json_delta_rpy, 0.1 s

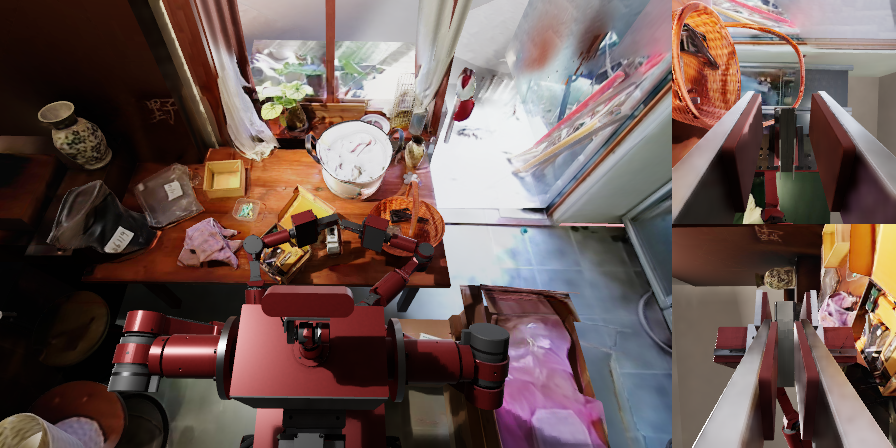R 488 -79 251, 33 94 0, -1 0 -100, 8. L 507 -41 251, 39 -92 -1, 1 0 100, 24. Camera -160 -45 1350, 51 0 -86, 1 -100 1

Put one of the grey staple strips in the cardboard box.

{"right": {"grip": 0.00}, "left": {"position": {"x": 0.7, "y": -0.5, "z": -1.4}}}
